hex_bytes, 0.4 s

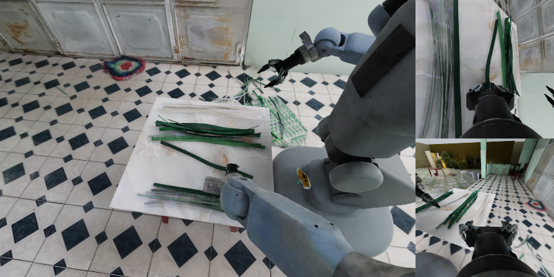R 245 581 768, -81 57 -11, -14 -1 99, 103. L 79 698 365, 1 76 65, 17 -64 75, 15. Camera 722, 0 80 60, 100 0 0

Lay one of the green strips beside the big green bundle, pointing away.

80080080080080080000081184B79E800800800FFF
